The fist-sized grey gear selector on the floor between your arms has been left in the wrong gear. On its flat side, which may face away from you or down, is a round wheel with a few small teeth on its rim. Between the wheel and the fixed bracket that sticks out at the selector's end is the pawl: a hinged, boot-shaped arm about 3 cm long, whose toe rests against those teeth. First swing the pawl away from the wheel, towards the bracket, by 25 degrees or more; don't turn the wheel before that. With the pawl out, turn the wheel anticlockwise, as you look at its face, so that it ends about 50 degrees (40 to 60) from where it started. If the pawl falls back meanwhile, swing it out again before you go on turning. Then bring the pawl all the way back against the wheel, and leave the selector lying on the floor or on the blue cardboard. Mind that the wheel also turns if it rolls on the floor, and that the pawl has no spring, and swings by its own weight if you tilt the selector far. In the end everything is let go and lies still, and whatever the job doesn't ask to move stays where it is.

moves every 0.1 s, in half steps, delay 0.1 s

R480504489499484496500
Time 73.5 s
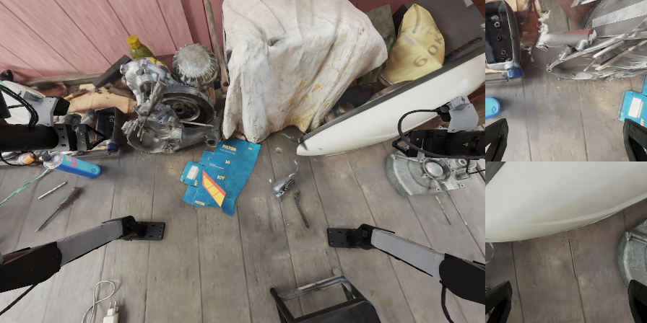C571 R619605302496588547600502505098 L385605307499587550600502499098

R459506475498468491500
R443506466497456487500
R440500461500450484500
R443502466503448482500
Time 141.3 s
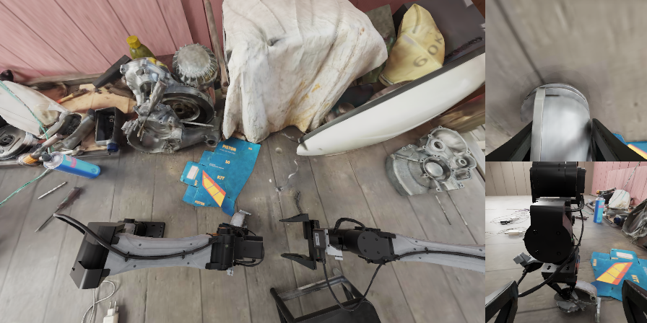C571 R525624234400502497497493600088 L484670236510599511403508523044

L476528483480494511490
L476528483480494511490
L476528483480494511490
L474526483480494511490
L474528483480494511490
L479522484483494510490
L483516485483494508490
L485516486483494508490
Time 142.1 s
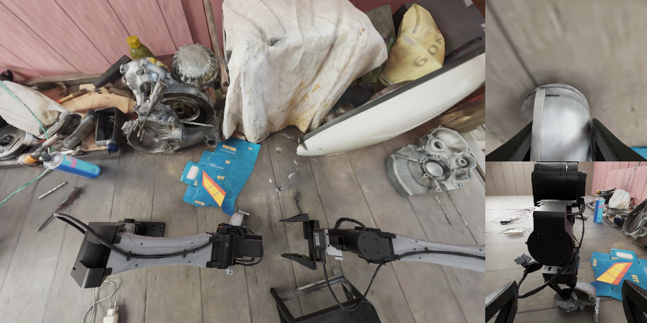C571 R525624234400502497497493600088 L483672236508599509403506522044

L485516486485494509490
L485516486485496509490
L486514484486496507490
L486510484486496507490
L486510484486496507490
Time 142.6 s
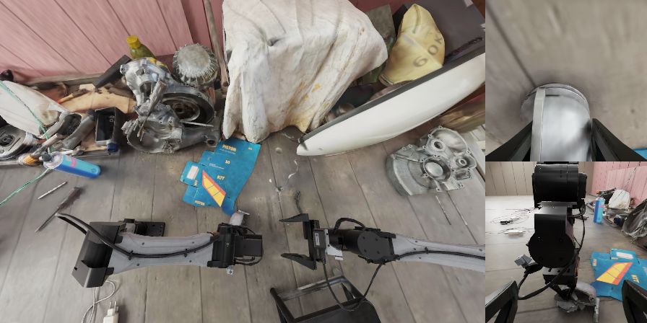C571 R525624234400502497497493600088 L483672236508599509403506522044

L486510484486496507490
L486510484486496507490
L486510484486496507490
L488510484486496507490
L488510484486496505490
L490510485488498505490
L490510485490500506490
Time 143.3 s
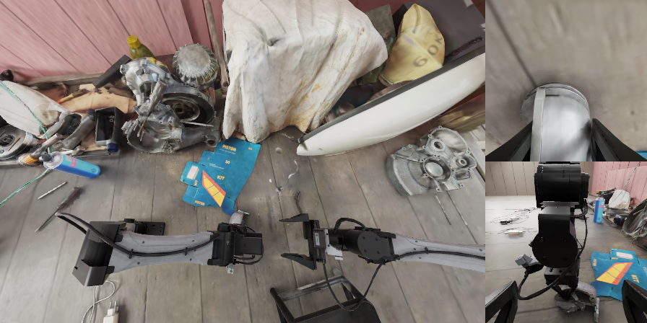C571 R525624234400502497497493600088 L483672236508599507402506520044

L490510485490500506490
L490510485491500504490
L494504492495500503528
L498500499500500500528
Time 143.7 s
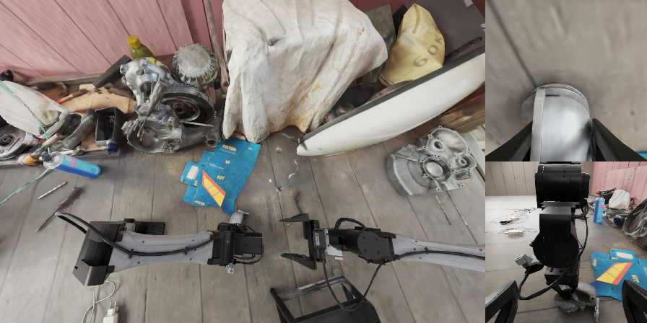C571 R525624234400502497497493600088 L483672236508599507402506519047

L495454497500500500529
L490408491499500502507
L501362488499500496510
L519338484500500485507
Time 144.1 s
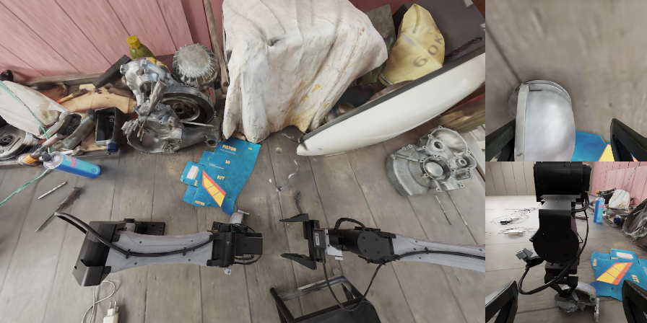C571 R525624234400502497497493600088 L479664236500600507402498518080

L518380486498502483500
L516434488500502485500
L505476489500502494500
L501486488
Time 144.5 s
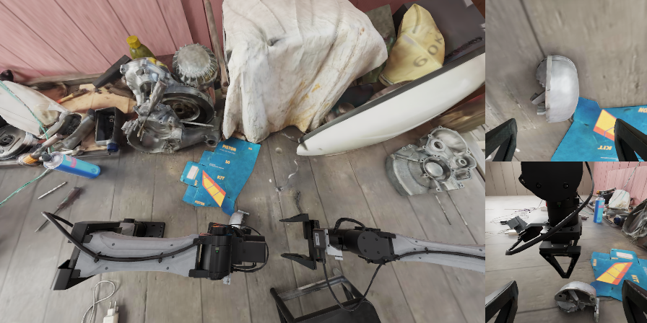C571 R525624234400502497497493600088 L481651236506600507402504518083

L503486488
L503486488
L503486488
L503486488
L503486488
L505488491
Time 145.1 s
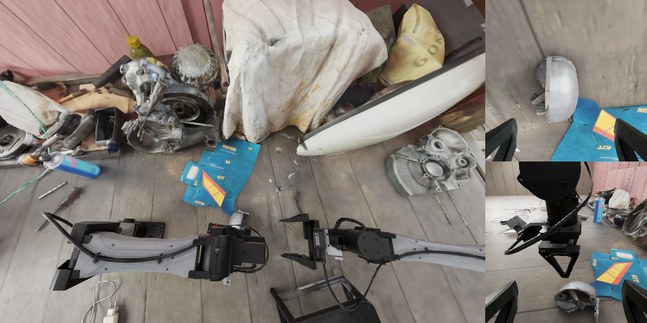C571 R525624234400502497497493600088 L482650235506600507402504518083

L503490497
L501494498
L500494500
L500494500
L500494500
L500494500
L501494498
L500494500
L500496500
hold
L500496500
L500496500
L500496500
L500496500
L500496500
L500496500
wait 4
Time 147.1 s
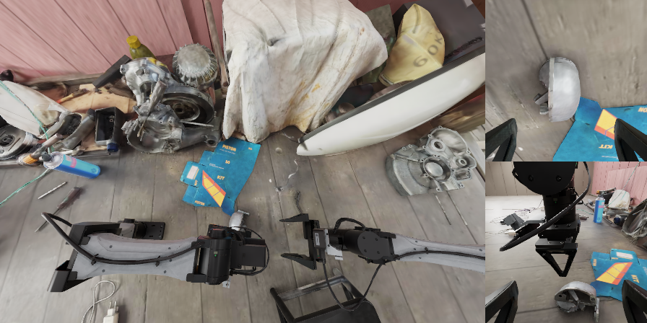C571 R525624234400502497497493600088 L482649235507600507402505518083

hold
hold
hold
hold
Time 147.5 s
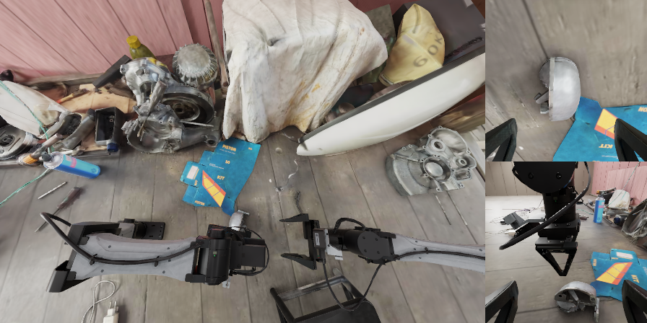C571 R525624234400502497497493600088 L482649235507599507402506518083

done
